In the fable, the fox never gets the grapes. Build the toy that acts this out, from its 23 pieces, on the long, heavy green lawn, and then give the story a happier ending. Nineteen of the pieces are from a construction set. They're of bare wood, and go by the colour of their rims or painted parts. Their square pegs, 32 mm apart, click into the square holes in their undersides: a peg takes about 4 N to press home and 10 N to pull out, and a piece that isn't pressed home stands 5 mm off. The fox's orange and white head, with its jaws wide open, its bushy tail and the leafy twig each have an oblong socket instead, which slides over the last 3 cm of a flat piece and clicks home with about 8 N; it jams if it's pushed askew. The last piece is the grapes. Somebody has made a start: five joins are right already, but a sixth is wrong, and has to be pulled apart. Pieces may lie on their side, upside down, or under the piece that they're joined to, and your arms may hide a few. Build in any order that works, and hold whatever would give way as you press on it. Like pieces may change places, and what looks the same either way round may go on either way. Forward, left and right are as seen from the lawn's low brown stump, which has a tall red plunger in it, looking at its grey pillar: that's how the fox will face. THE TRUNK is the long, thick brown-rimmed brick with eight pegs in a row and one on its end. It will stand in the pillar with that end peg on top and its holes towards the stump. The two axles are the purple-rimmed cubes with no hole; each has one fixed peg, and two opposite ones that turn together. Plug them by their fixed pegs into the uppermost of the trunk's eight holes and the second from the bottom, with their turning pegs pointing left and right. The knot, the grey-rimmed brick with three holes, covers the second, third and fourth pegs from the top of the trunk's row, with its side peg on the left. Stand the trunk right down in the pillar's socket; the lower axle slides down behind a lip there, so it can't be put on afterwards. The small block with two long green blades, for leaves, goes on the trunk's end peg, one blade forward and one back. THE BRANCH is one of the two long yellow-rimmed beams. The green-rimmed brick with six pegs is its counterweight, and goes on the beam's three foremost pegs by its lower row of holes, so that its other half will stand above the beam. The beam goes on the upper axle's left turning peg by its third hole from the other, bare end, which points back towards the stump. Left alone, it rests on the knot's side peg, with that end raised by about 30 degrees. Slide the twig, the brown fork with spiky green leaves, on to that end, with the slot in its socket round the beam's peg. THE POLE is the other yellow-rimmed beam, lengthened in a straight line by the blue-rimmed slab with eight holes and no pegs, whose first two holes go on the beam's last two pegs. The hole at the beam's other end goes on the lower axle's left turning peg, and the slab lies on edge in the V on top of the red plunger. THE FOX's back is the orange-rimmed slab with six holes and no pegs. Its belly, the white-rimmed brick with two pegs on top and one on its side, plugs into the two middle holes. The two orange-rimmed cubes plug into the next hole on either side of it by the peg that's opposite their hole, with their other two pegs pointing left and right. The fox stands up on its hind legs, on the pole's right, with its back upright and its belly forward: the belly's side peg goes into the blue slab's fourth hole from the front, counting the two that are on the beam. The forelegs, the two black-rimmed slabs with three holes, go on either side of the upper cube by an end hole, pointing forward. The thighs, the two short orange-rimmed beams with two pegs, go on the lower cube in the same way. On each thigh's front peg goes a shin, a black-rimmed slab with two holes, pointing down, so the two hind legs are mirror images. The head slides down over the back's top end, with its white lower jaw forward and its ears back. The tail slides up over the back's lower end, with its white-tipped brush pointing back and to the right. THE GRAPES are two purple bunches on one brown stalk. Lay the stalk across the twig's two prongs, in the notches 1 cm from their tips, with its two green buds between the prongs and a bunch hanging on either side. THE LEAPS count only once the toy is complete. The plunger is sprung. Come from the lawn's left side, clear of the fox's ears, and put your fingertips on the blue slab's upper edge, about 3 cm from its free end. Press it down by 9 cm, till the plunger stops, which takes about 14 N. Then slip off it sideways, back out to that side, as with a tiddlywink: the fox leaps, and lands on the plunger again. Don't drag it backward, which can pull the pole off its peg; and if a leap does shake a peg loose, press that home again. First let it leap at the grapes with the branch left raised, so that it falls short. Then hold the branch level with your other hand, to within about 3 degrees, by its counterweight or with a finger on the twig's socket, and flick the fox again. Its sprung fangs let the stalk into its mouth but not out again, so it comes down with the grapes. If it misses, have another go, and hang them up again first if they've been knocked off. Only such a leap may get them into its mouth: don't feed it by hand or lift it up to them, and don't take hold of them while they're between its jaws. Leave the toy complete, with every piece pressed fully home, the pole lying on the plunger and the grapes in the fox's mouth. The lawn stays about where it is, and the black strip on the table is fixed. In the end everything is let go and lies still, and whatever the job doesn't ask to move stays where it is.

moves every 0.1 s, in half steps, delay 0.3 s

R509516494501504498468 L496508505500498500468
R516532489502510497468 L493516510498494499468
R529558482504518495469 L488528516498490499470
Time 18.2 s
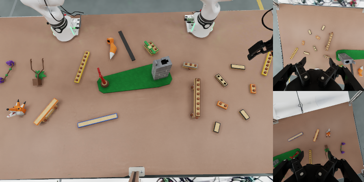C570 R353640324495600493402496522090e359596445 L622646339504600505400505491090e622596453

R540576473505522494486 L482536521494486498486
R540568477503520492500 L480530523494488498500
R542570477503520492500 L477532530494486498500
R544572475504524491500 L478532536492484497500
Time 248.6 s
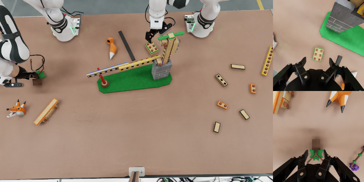C570 R326746365499598520400500495062e352600436 L529731425503600496422500438090e594611512

L476560515507510510500
L476550512507508510500
L476540512506506512500
L476532512506506512500
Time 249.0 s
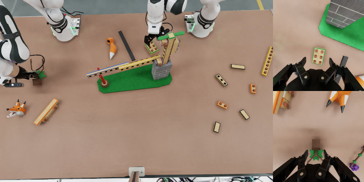C570 R326746365499598520400500495062e352600436 L528741427504600497419502442090e590610506

L474522511506506512500
L476520512506504512500
L474518511506504512500
L473520512506504512500
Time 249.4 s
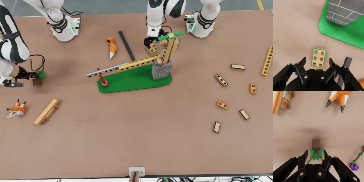C570 R326746365499598520400500495062e352600436 L528748427505600497417502444090e586610504

L473522512506504512500
L473516510506504512500
L473508510506504512500
L471502508506502512500
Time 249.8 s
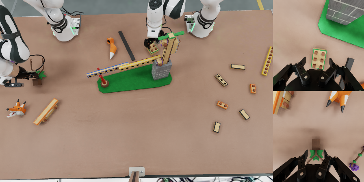C570 R326746365499598520400500495062e352600436 L529750428505600497417503444090e584611503

L468500509506502512500
L469500512506502512500
L469500512506502512500
L469500512506502512500
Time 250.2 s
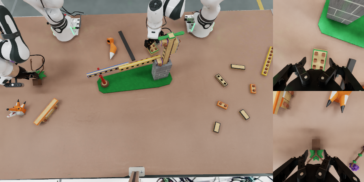C570 R326746365499598520400500495062e352600436 L529752427505600498417503444090e583611502

L469500512506502512500
L469500512506502512500
L474500508504504511500
L482500507504502508500
L492500504
L495500504
hold
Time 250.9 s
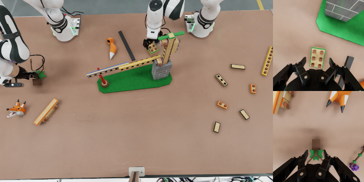C570 R326746365499598520400500495062e352600436 L526752428501600499416501445090e583611501

hold
hold
hold
hold
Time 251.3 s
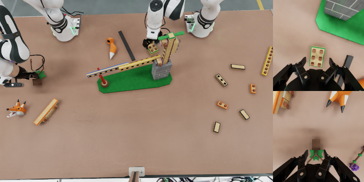C570 R326746365499598520400500495062e352600436 L525752429500600500416500445090e583610500

hold
hold
hold
L502502501500504500500
L503506502500508500500
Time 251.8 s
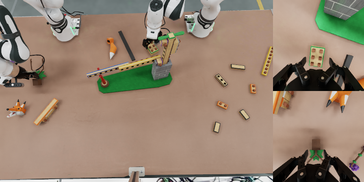C570 R326746365499598520400500495062e352600436 L525752429499600500416500445090e583610500

L505510504500512500500
L507514508500514500500
L508522509500514500500
L510528507500514500500
L511522506500508500500
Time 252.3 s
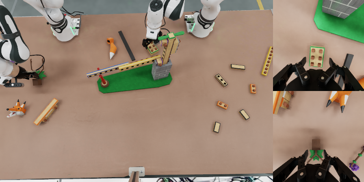C570 R326746365499598520400500495062e352600436 L525753429499600500414499449090e583610500

L513522502
L512520501
L510522500
L510520500
